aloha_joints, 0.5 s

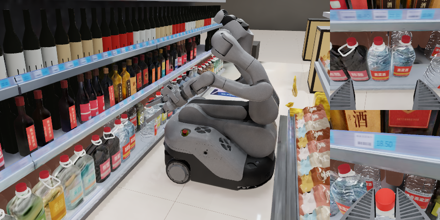R joints -78 -5 -22 -129 -6 -36 0, 497 -6 269, 85 31 -43, 34 -94 0, 39. L joints 107 -1 -11 -165 -4 58 -8, 339 268 299, 76 0 -65, -1 -100 0, 119. Camera -311 1663 905, 36 -87 -34, -92 -38 0
[1.869, -0.012, -0.184, -2.874, -0.061, 1.006, -0.136, 0.99, -1.358, -0.081, -0.377, -2.246, -0.104, -0.631, -0.004, 0.32]

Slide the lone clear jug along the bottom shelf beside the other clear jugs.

[1.869, -0.012, -0.184, -2.874, -0.061, 1.006, -0.136, 1.00, -1.216, -0.005, -0.429, -2.108, -0.124, -0.649, -0.038, 0.00]
